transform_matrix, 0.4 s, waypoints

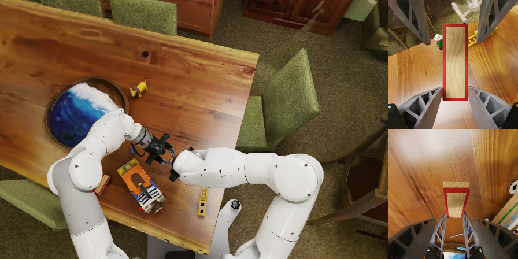R 393 20 197, 34 19 -92, -79 59 -17, 45. L 428 55 147, -26 -60 -76, -79 58 -18, 31. Camera 55 -39 1285, 41 -1 -91, -4 -100 -1
right matrix: -0.512 -0.791 0.336 0.393 -0.786 0.589 0.187 0.020 -0.346 -0.169 -0.923 0.197; gripper: 0.045
left matrix: -0.552 -0.791 -0.265 0.428 -0.551 0.584 -0.596 0.055 0.626 -0.183 -0.758 0.147; gripper: 0.031

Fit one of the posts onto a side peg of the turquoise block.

right matrix: -0.511 -0.785 0.351 0.408 -0.784 0.593 0.185 0.030 -0.353 -0.181 -0.918 0.155
left matrix: -0.551 -0.791 -0.267 0.428 -0.551 0.585 -0.595 0.054 0.626 -0.181 -0.759 0.146; gripper: 0.019
